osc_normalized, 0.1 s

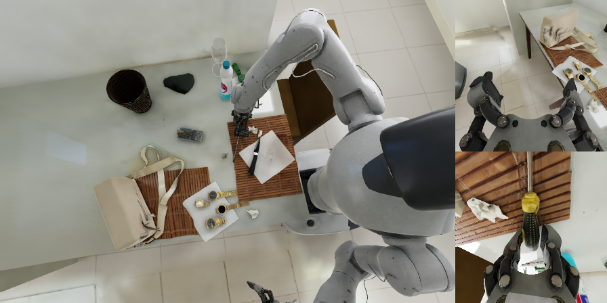R 344 -390 21, 0 0 -100, 96 -29 0, 35. L 456 339 248, 93 -26 -27, -27 -96 -1, 121. Camera 459 14 1021, -2 -24 -97, -99 13 -1

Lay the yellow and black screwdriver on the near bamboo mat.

[0.002, 0.002, 0.048, 0.003, -0.002, 0.006, 0.71, 0.000, 0.000, 0.000, 0.000, 0.000, 0.000, -1.00]
